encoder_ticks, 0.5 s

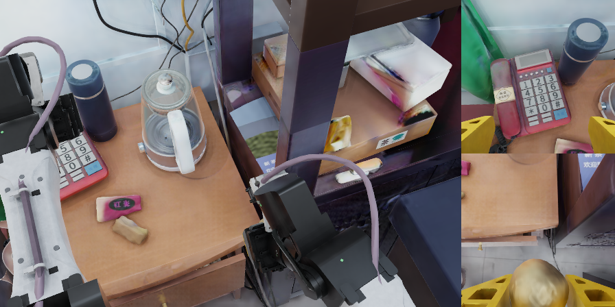R joints 13 43 44 -56 7 11, 207 -118 174, 59 3 -81, 1 -100 -2, 34. L joints 3 97 91 -37 4 3, 478 164 258, 73 -2 -68, -3 -100 0, 69. Camera -98 55 916, 52 -19 -83, -34 -94 0
2195,2532,2544,1414,2122,2174,34,2080,3150,3081,1628,2091,2081,69

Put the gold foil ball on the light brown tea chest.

1907,2488,2625,1340,1952,1934,32,2034,3094,2949,1704,2008,2008,70
